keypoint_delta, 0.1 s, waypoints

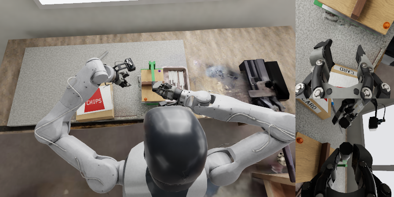R 31 776 340, -89 21 41, -3 -91 42, 24. L -126 850 413, 44 87 22, 45 0 -89, 45. Camera 1015, -1 94 34, 100 1 0

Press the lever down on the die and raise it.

R502556487502506497490510475 L500500500502500496498500504
